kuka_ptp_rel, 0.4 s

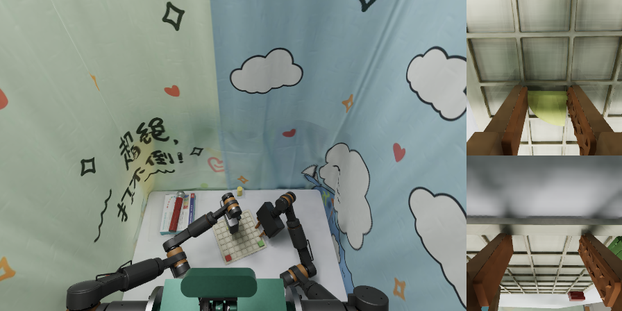R joints 133 -109 74 82 31 -123 -68, 401 -145 22, -17 44 -88, -93 -37 0, 40. L joints -124 -122 145 -69 -13 112 5, 432 0 23, 0 -1 -100, -94 -35 0, 23. Camera -71 -40 1174, 64 2 -76, 0 -100 -2

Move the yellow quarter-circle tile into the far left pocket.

R: GRIP(39.2)
L: PTP_REL {A1 -0.04, A2 0.18, A3 -0.18, A4 -1.26, A5 0.00, A6 1.15, A7 -0.06}
L: GRIP(18.2)
